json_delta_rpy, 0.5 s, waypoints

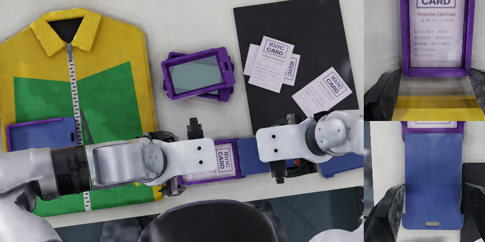R 169 -145 23, 0 45 -89, 100 -1 -1, 59. L 170 9 18, 0 -34 -94, -100 1 0, 66. Camera 93 17 987, 15 -2 -99, -14 -99 0

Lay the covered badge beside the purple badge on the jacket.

{"right": {"position": {"x": -0.4, "y": 13.1, "z": -1.7}, "rotation": {"roll": 0.0, "pitch": 0.1, "yaw": 0.2}, "grip": 0.58}, "left": {"grip": 0.63}}
